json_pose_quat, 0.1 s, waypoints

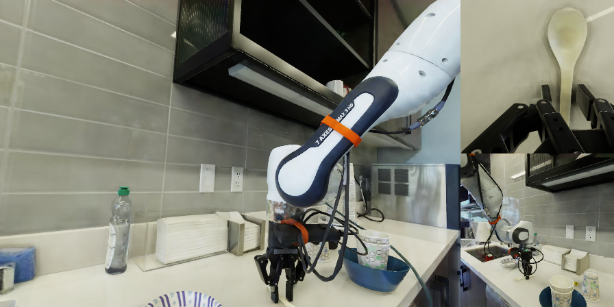R 555 71 14, -2 -1 -100, 41 91 -1, 30. Camera 235 532 289, 76 -65 8, -65 -75 7
{"arm": {"position": [0.555, 0.071, 0.014], "rotation": [0.010, -0.207, -0.978, 0.005], "gripper": 0.030}}

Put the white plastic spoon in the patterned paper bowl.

{"arm": {"position": [0.554, 0.073, 0.010], "rotation": [0.000, -0.197, -0.980, 0.000]}}
